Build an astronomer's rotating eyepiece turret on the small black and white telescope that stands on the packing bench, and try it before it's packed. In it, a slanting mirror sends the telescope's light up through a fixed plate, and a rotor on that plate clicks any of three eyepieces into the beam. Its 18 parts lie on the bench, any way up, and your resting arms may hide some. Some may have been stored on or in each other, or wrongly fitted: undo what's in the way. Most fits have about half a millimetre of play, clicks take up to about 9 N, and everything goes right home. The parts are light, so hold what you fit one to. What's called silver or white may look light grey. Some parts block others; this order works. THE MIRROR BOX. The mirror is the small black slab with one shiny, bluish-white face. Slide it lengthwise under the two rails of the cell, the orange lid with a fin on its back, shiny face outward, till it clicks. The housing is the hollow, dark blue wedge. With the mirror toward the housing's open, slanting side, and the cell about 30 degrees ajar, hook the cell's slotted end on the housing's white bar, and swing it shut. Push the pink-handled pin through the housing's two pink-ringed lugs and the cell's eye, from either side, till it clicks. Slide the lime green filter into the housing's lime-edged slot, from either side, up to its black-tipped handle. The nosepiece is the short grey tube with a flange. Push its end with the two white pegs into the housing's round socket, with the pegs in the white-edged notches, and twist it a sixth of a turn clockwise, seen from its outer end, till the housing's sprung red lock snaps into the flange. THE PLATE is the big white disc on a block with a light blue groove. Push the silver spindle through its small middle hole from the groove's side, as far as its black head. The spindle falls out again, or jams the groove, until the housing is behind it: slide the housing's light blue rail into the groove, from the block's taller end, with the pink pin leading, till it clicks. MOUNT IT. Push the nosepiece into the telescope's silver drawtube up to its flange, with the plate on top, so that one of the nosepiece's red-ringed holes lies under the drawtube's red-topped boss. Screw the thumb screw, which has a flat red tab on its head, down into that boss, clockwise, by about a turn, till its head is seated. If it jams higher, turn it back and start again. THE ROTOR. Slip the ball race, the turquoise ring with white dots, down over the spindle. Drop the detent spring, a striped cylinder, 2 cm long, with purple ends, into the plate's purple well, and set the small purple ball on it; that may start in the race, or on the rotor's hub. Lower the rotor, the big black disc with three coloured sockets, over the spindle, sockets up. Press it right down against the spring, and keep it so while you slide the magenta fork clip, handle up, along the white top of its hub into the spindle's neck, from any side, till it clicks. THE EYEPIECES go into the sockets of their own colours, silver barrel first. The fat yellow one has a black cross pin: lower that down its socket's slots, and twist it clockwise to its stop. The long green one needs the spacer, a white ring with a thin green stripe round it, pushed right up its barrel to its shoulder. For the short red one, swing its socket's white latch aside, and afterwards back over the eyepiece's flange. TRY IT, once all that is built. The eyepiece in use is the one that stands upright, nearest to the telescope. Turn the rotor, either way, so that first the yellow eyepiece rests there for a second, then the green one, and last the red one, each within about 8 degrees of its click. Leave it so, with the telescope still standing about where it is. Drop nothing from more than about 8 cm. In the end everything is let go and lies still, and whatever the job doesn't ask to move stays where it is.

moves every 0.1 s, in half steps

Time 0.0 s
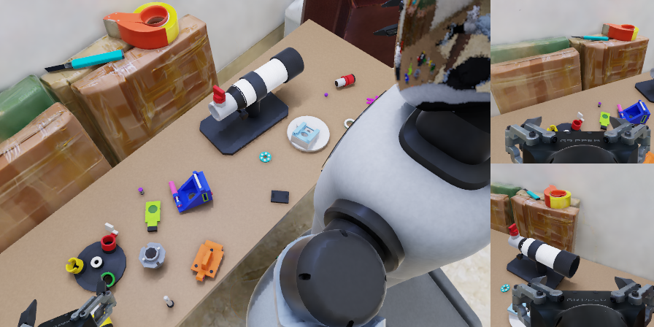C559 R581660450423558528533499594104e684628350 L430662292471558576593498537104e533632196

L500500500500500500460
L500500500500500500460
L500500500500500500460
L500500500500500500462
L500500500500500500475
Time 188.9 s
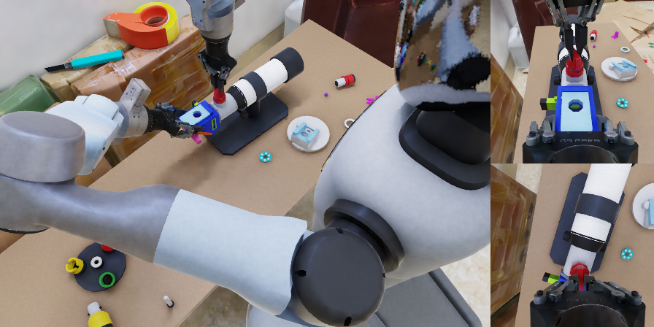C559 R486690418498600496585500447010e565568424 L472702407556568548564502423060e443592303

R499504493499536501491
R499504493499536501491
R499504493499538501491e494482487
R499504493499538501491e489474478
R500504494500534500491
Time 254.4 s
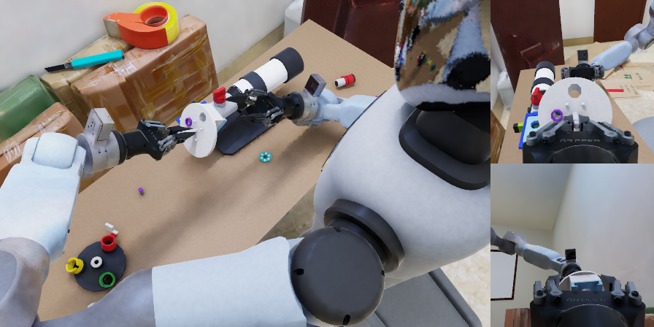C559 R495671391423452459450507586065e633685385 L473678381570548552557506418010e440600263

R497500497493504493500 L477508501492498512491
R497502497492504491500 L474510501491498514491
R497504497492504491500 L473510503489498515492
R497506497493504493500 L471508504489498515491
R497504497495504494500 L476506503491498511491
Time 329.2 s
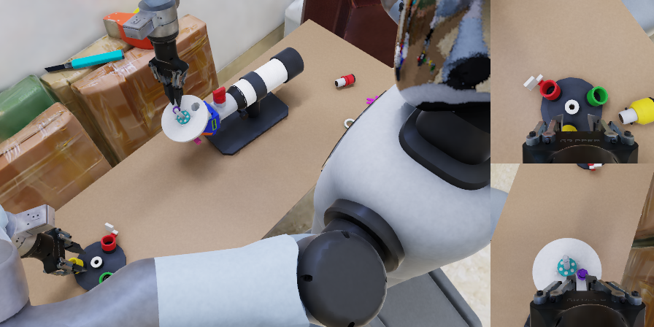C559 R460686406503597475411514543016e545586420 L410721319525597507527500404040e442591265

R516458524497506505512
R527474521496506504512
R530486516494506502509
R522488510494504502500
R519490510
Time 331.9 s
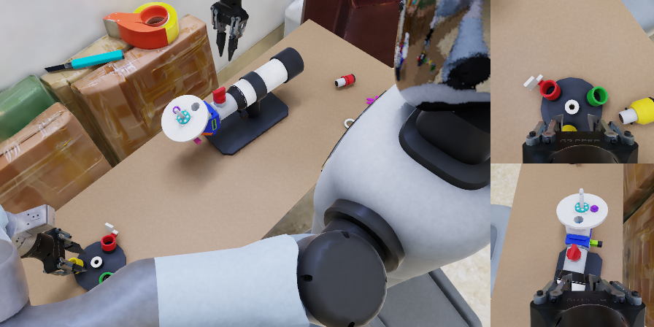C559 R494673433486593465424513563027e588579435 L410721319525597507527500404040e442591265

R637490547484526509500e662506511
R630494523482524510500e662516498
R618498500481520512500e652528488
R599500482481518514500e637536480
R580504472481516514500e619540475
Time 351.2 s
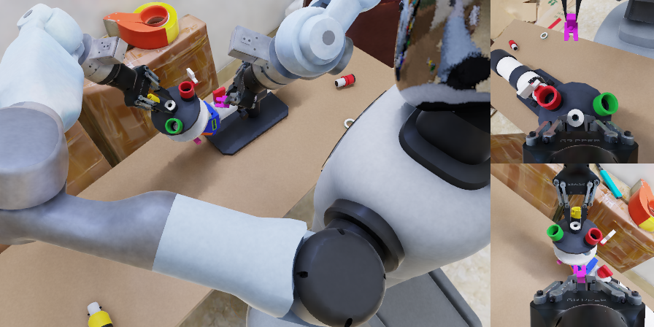C559 R492658386457583534517470594013e577560424 L461676396552584516481530406026e443590299

L501508501
L503508503
L503510503
L503510500
L503508500
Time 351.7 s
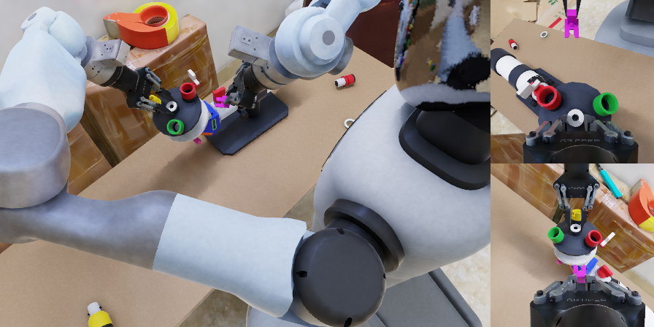C559 R492658386457583534517470594013e577560424 L462678397552584517481530407026e442591300

L503508500e496516501
L503510500e497518503
L504510502
L500508500
L500506500
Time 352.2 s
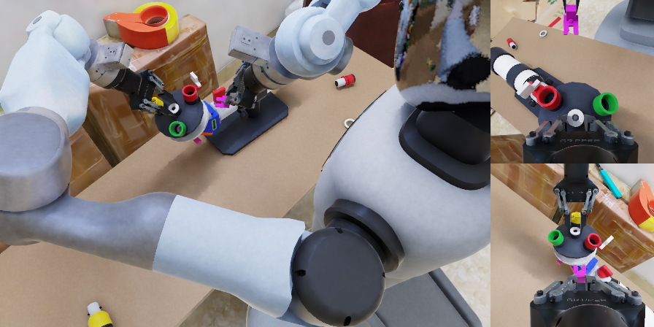C559 R492658386457583534517470594013e577560424 L463680397552584516481530406026e442593300

L501508501
L501510501
L501508501
L501508501
L501510501
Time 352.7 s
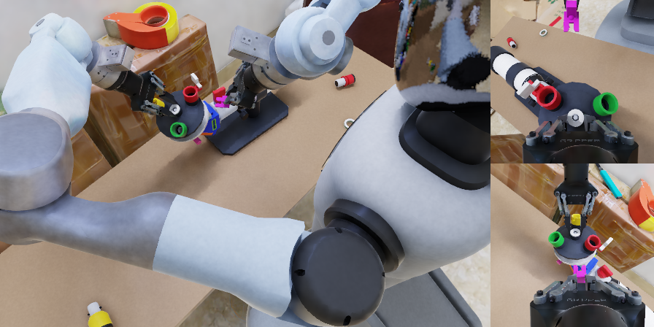C559 R492658386457583534517470594013e577560424 L463681397552584516481530406026e442594300

L503512503
L501510501e497516503
L503508500e499518501
L501508501
L500508500
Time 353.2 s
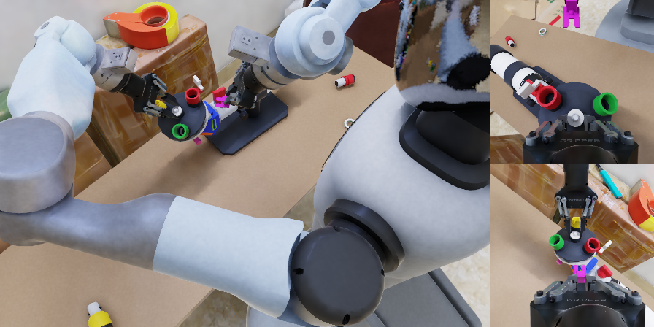C559 R492658386457583534517470594013e577560424 L463684398552584516481530406026e442597301

L501508501
L503510500
L504512499
L504510499
L504512499
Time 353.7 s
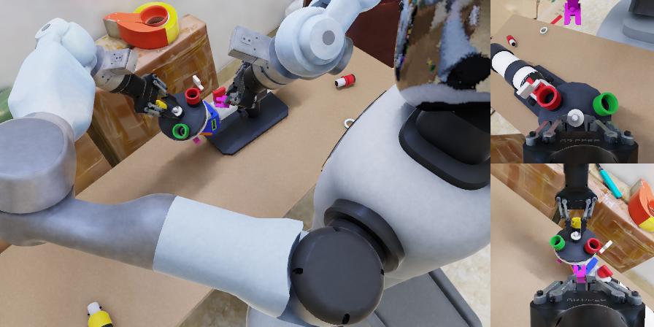C559 R492658386457583534517470594014e577560424 L463685399552584517482531407026e442597301

L504514499
L504514499
L500500500
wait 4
L501504499
L501504499
L503506500
L501506501
L503508500
L500500500
hold
hold
hold
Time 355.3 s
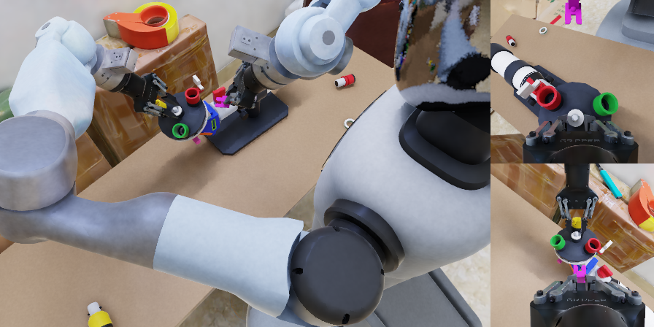C559 R492658386457583534517470594014e577560424 L463685399552584516481530406026e442597302

R473512508
R447522515
R438532520
R458522516
R458522516
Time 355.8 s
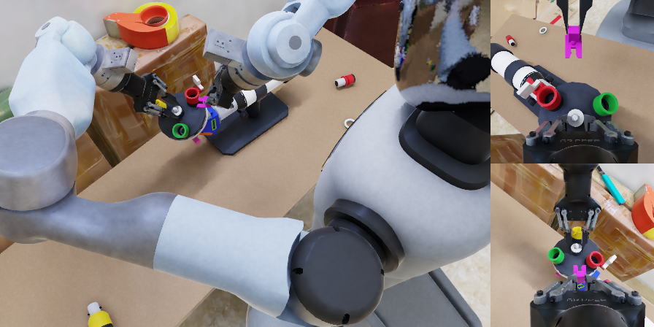C559 R480663389456583534517470594014e570564424 L463685399552584516481530406026e442597302

R448526517
R446530518
R457524514
R474526513
R487528512
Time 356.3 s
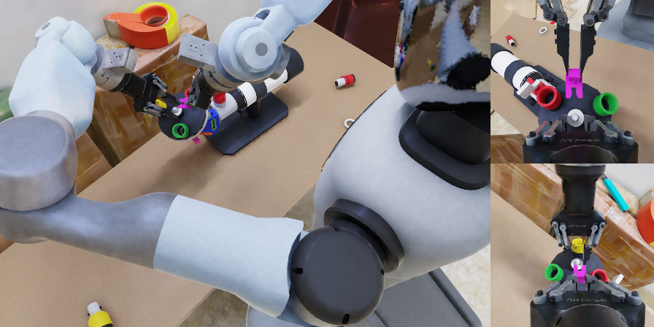C559 R470668393456583535517470594014e563569424 L463685399552584516481530406026e442597302

R492530509e492530512
R493524507e494530514
R496520504
R496512504
R497512503
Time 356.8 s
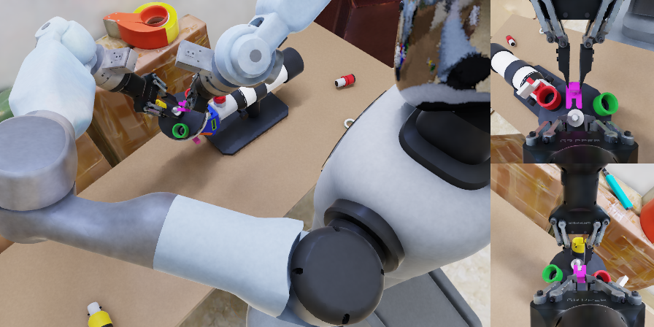C559 R469673394457583535517470594014e561574426 L463685399552584516481530406026e442597302

R498512504
R500512503
R497512503
R499512501
R500508500e501514507
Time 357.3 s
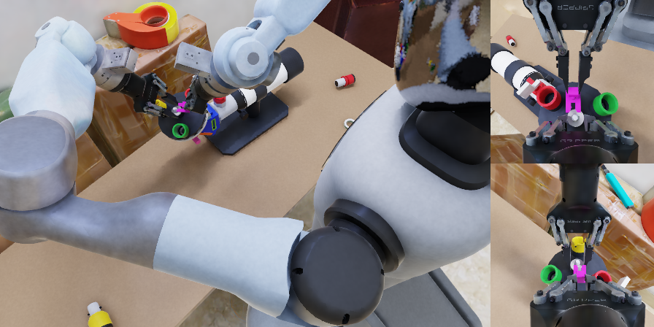C559 R468675396457583535517470594014e561575426 L463685399552584516481530406026e442597302

R501504499e501512507
hold
hold
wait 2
R499504499
R496508498
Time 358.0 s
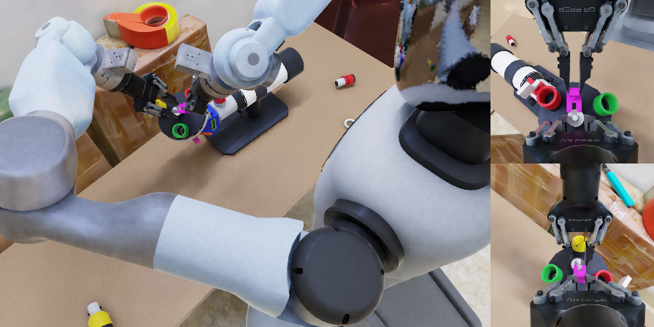C559 R468676395457583534517470594014e561577427 L463685399552584516481530406026e442597302

R496510498
R499508499
R501506499
R500506500
R501508501
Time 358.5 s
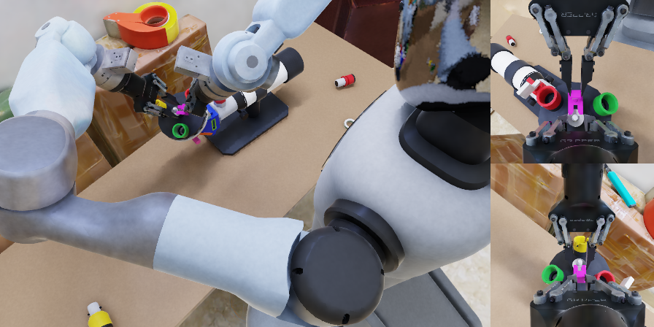C559 R468677395457583534517470594014e560577427 L463685399552584516481530406026e442597302

R503508500
R503506500
R503506500
R503506500
R503506500
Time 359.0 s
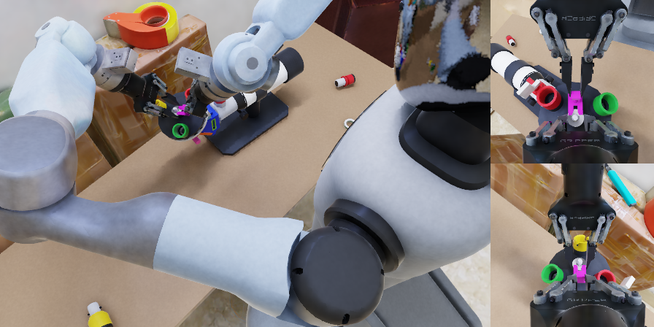C559 R468678396457583535517470594014e560578427 L463685399552584516481530406026e442597302

R503506500
R503508500
R506508500
R506510500
R507510502
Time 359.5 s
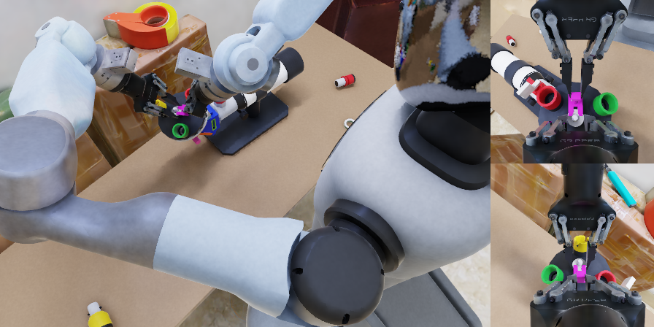C559 R467678396456583535517470594014e560578427 L463685399552584516481530406026e442597302

R500500500500500500490
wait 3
R499502501
R496502501
R493502501
R493504501
R493504501
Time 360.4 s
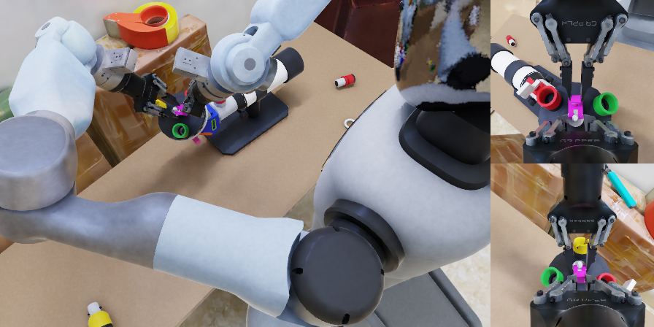C559 R466678396456583535518470594014e559578427 L463685399552584516481530406026e442597302

R491504502
R491504502500498497490
R494504502
R493504501
R493504501
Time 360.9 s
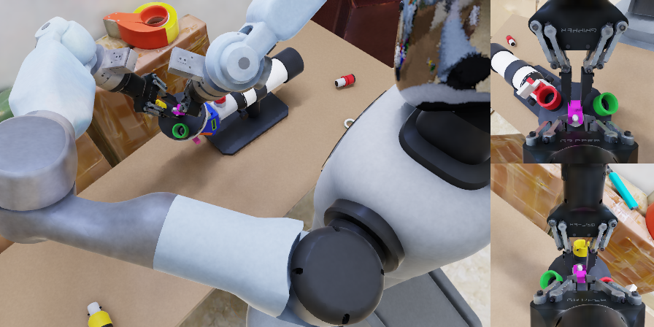C559 R464678396457583534517470594014e558579426 L463685399552584516481530406026e442597302

R493504501
R494504502
R493504501e497512503
R491504502e494514502
R500500500
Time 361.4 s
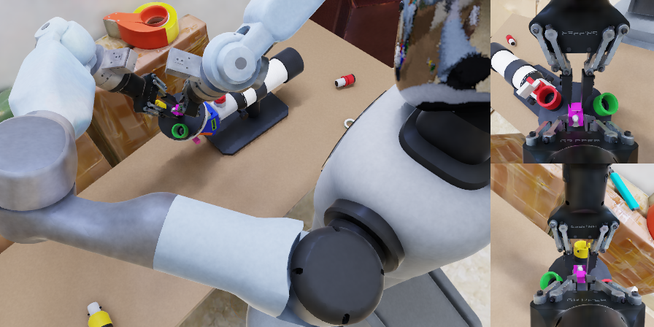C559 R464679396457583534516470594014e558580426 L463685399552584516481530406026e442597302

R500500500
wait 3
L501498499
L500496497
R500500500500500500514 L500496497500500500514
R500500500500500500506 L501496499500500500508
L501496499500500500506
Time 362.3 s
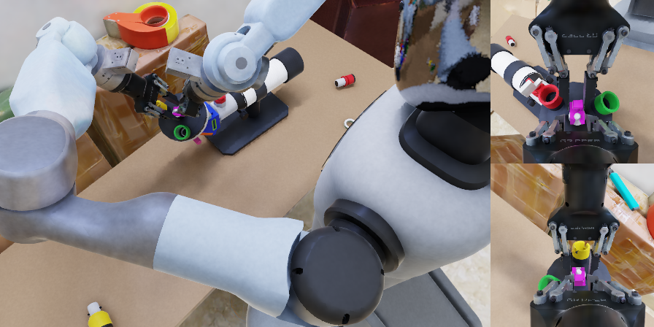C559 R464679396457583534516470594020e558580427 L464685399552584516481530406033e442597302

L497496500
L496496498
L496498498
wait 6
R504490496 L493488498
R509480492 L485476495
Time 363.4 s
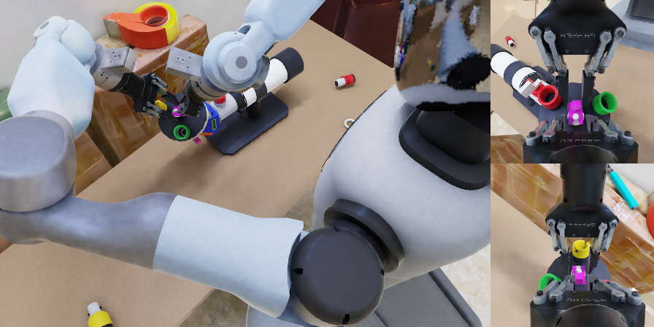C559 R464678396457584534517470594019e559579427 L463683398552584516481529406034e442596301

R519466486 L471460491
R527460482500496500500 L465450488
R518426487500496500530 L475420496501498501511
R506398495500498500530 L490396504501498501511
R494424500501500504522 L499426508504500502508
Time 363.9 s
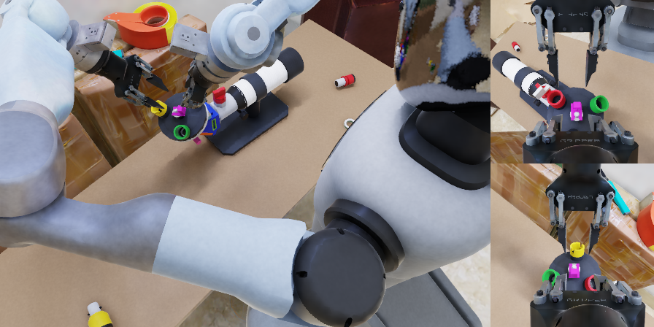C559 R468662393457584533515471594045e564571426 L458667396552584516481529406043e442591298

R494472502503500503507e508476491 L498472507
Re500488494 L500500500
hold
hold
hold
L488488481500498503500e500488482
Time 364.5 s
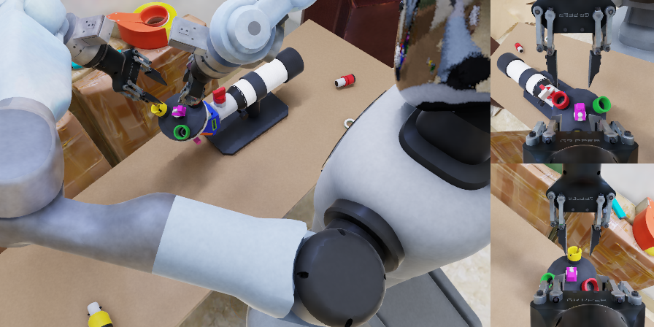C559 R468661394457584534516470594049e565569425 L458665396551584517481530406043e443588295

L467456433498494510500e501458429
L449420379499490517500e508434370
L459406354500488518500e518432337
L484424364502490514500e528454347
L504454408502496509500e525476395
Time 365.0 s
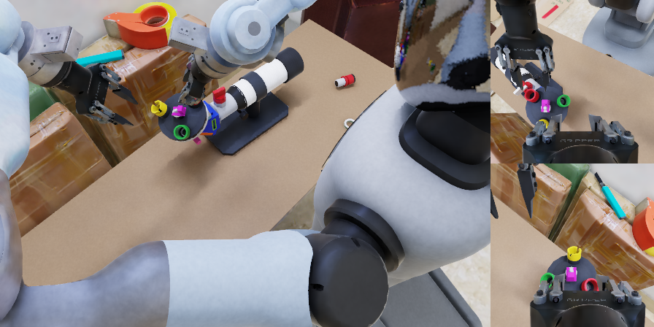C559 R468661394457584534515470594049e565569425 L449648368540589521486528405043e445577268

L510482459e513492454
L506496489
L501502499
hold
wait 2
L496506496e500502494
